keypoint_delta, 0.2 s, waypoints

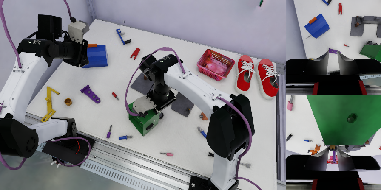R 94 681 385, -1 100 -2, -62 1 79, 29. L -233 581 529, 35 68 64, 88 0 -48, 30. Camera 800, 1 85 53, 100 -1 0

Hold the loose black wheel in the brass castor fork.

R496499496481500523517499479 L500500500496500502504500498
